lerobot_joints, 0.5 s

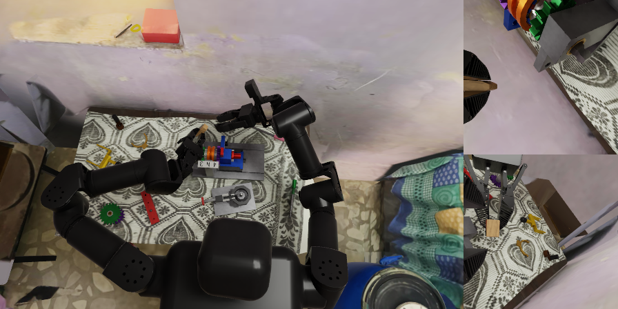R joints -60 -11 34 -76 -26 67 69, 521 82 238, -13 90 -41, 86 -11 -50, 46. L joints -86 62 -89 -133 -87 -42 -55, 494 158 194, 83 -14 -55, 43 79 45, 12. Camera 68 15 1243, 32 1 -95, 6 -100 1
{"right_j1.pos": -60.2, "right_j2.pos": -10.9, "right_j3.pos": 33.9, "right_j4.pos": -76.2, "right_j5.pos": -25.6, "right_j6.pos": 67.4, "right_j7.pos": 68.6, "right_grip.pos": 49, "left_j1.pos": -85.5, "left_j2.pos": 62.4, "left_j3.pos": -89.1, "left_j4.pos": -133.2, "left_j5.pos": -87.0, "left_j6.pos": -42.1, "left_j7.pos": -55.2, "left_grip.pos": 13}

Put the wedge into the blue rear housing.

{"right_j1.pos": -60.6, "right_j2.pos": -11.6, "right_j3.pos": 34.9, "right_j4.pos": -76.1, "right_j5.pos": -28.3, "right_j6.pos": 66.8, "right_j7.pos": 66.8, "right_grip.pos": 49, "left_j1.pos": -85.7, "left_j2.pos": 61.4, "left_j3.pos": -88.9, "left_j4.pos": -132.8, "left_j5.pos": -86.9, "left_j6.pos": -41.9, "left_j7.pos": -56.1, "left_grip.pos": 0}
